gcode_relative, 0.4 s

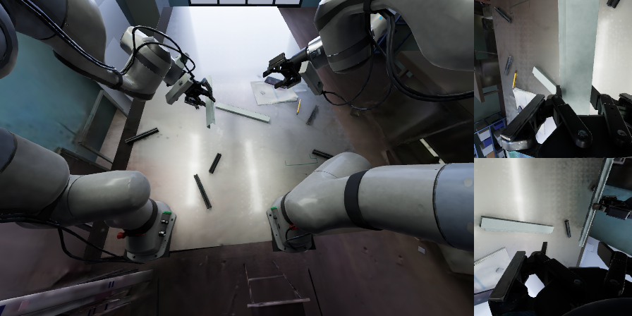R 466 -212 313, 26 67 -69, -10 73 67, 81. L 467 45 206, 2 -65 -76, -8 76 -65, 46. Camera -108 -42 704, 49 -5 -87, -4 -100 3

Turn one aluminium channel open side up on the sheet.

T1 G91 G1 X6.7 Y40.0 Z-31.7 A12.8 B2.9 C4.0 S80.3
T2 G91 G1 X-16.3 Y-14.4 Z-2.2 A-24.5 B-1.2 C-0.9 S5.0
